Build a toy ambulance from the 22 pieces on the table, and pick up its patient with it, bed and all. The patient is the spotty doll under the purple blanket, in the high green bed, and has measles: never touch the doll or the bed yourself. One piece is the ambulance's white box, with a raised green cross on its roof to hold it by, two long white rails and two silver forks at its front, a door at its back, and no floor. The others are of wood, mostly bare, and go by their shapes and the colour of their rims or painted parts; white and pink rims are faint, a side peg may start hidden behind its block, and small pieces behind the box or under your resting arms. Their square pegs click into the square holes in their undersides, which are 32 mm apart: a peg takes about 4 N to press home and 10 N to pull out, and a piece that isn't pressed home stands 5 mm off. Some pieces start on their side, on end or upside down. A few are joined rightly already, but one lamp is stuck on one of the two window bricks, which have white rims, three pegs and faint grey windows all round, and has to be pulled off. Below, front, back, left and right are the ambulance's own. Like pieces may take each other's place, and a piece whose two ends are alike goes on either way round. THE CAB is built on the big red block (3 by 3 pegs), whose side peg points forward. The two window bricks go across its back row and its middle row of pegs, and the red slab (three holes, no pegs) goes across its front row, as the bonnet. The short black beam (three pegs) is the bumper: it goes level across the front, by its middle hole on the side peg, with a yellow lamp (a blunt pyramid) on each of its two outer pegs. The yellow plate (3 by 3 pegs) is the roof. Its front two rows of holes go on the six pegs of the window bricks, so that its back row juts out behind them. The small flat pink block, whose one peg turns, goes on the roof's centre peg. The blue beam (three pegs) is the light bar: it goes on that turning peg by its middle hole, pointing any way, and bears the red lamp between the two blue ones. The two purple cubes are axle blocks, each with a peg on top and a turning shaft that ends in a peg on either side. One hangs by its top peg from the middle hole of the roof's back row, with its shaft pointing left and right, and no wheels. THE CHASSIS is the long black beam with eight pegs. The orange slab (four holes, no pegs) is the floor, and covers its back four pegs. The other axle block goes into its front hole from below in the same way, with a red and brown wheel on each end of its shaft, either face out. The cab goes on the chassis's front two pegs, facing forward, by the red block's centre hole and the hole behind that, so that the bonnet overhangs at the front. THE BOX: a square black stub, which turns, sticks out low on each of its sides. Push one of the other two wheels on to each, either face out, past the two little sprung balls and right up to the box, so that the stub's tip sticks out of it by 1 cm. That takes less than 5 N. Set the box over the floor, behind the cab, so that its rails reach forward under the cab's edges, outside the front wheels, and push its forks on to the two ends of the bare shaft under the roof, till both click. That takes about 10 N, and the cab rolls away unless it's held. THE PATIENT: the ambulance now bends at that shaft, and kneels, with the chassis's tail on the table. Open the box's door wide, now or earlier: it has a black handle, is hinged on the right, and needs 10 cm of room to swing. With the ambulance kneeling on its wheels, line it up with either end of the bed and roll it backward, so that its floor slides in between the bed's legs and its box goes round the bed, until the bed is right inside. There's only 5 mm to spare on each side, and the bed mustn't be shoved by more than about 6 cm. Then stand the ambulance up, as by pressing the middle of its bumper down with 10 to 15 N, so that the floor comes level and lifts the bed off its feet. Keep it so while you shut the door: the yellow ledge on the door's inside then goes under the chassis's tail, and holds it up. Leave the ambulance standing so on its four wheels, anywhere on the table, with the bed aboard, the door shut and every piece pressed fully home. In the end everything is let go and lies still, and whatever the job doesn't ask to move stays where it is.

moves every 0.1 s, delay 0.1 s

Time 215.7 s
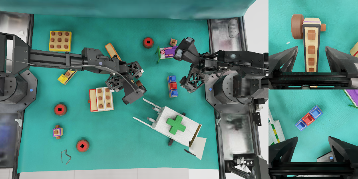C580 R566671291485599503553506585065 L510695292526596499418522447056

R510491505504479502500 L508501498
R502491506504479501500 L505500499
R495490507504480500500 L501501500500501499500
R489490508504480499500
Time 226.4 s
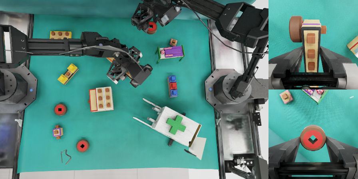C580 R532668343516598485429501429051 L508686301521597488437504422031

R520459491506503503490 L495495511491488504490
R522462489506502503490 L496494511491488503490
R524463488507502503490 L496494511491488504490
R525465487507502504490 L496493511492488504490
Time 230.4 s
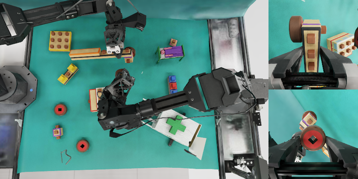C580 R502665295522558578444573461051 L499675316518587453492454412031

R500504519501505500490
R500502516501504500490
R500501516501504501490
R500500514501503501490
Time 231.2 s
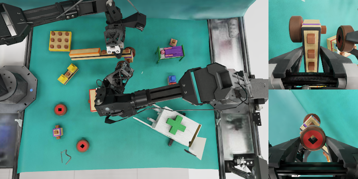C580 R503668301527557577444575464051 L499675316518587453492454412031

R500497508
R500499505
R499498504
R499497504
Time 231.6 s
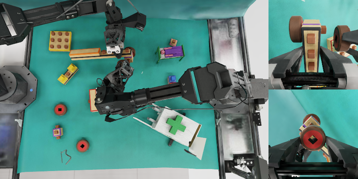C580 R503669303527557577444575465051 L499675316518587453492454412031

R499496504
R500496504
R500497503
R499496503
R500496502
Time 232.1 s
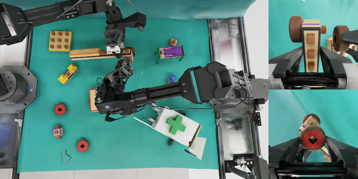C580 R503669303527557577444575465051 L499675316518587453492454412031

R500496501
R500497500
R500498500
R500497500
hold
hold
hold
R499498499
hold
R500498500
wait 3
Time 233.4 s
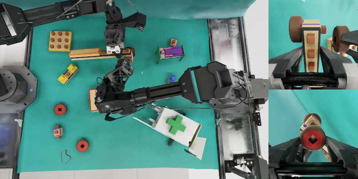C580 R503669303527557578443575465051 L499675316518587453492454412031

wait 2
R504502499500500499490
R509505498500500498490
R511507498
R511507498499500498490
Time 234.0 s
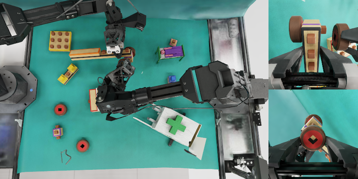C580 R505669304528556578443575466051 L499675316518587453492454412031

R510507497
R506507501
R504506503
R502505502
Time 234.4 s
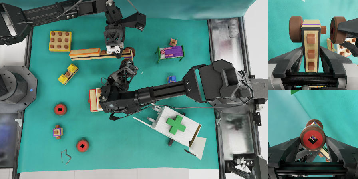C580 R507671304529557577444575465051 L499675316518587453492454412031

R502505504
R502506505
R502505504
R501503503
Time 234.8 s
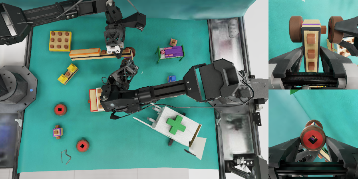C580 R507672305528557577444575465051 L499675316518587453492454412031

R501503501
R501503500
R501502501
R501502500
hold
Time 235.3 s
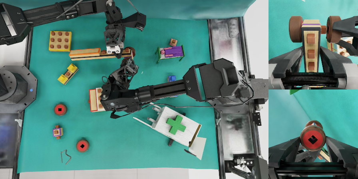C580 R508672305529557577445576465051 L499675316518587453492454412031

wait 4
R500501500
R501501502
R500502502
R500501503
R500501502
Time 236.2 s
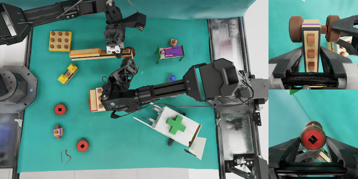C580 R508672306529557577445576465051 L499675316518587453492454412031

R500501503
R500501503
R500502503
R500501504
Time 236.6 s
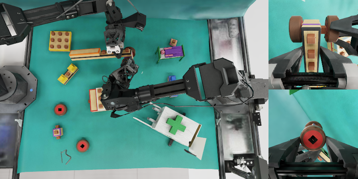C580 R508673306529557577445576465051 L499675316518587453492454412031

R501501504
R501503506
R501502508
R501503507
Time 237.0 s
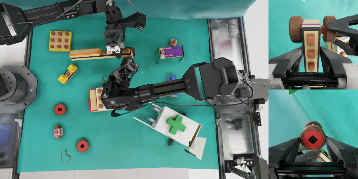C580 R508674307528556577445576465051 L499675316518587453492454411031

R501504508
R502504509
R502504510
R502505512 L500499498
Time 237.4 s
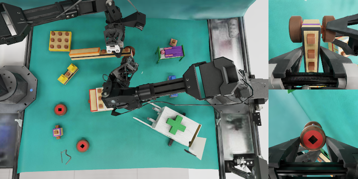C580 R508674308527556578445576465051 L499675317518587454493454411031

R503506512 L500499498
R503506513 L501499497
R504506514 L501499497
R504508513499502498490 L501499497
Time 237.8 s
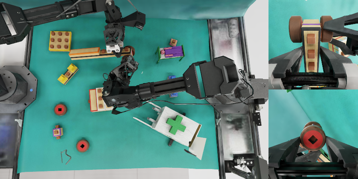C580 R507675310527556578445576465051 L499675317518587454493454411031

R504510512499502497490 L501499497
R505513514499503497490 L502498497
R505515515499502496490 L501498497
R505516515499502496490 L502498497
R506516517499503496490 L502498497
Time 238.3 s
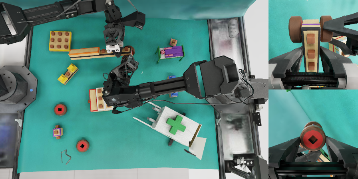C580 R507675310526556578445576464051 L499676318518587454494454411031

R500500500500500500490 L502498496
R500500500 L503497496
L502497496
R501502503 L502498497
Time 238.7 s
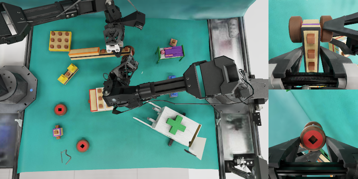C580 R507675310526556579445576464051 L499676317518587453494454412031

R501502502 L502498497
R501502503 L502498497
R501502503500501500516 L501499497
R501503503500501500516 L501499499
R501502504500501500513 L501499499
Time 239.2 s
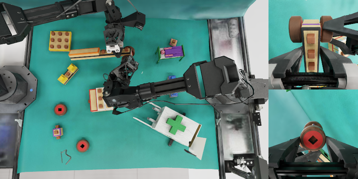C580 R507675310526556579445575464063 L499675315518586452492453412031

R501502503 L499500505
R501501503 L498500506
R501501503 L498499506
R501501503 L498499505
R501500503 L499499504
